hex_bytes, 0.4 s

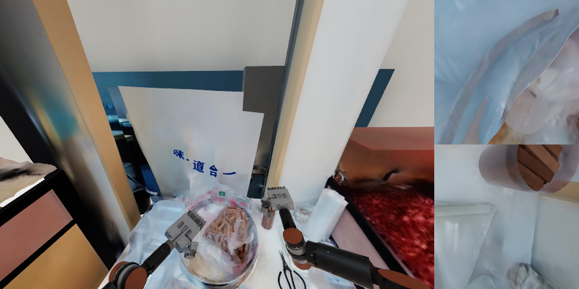R 307 688 560, 17 98 -6, -67 7 -74, 81, tips -100 -52 144, -126 -150 145, -98 -167 142, -69 -180 139. L -138 730 410, -32 94 12, 8 -11 99, 96, tips -103 49 144, -131 165 143, -99 176 142, -70 191 140. Base. Camera 846, 0 44 90, 100 1 0

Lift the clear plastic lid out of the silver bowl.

85281E6EE7F57F27FF5967FF8138087D67C57FE7D87C37FF7DA7C28027E8803842800800800565800800800800800800800800800800800800800800802
